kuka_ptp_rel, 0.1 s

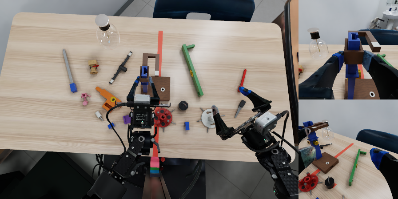R joints -26 52 -7 89 32 26 37, 277 -200 230, 81 58 -1, 58 -81 -1, 92. L joints 8 -1 30 84 -2 31 -17, 335 44 193, 100 1 0, 1 -100 -1, 28. Camera 143 19 762, 22 1 -98, 6 -100 0

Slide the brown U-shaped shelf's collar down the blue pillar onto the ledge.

R: GRIP(92.3)
L: PTP_REL {A1 -0.10, A2 0.15, A3 -0.14, A4 -0.88, A5 -0.34, A6 -0.17, A7 -0.85}
L: GRIP(0.0)
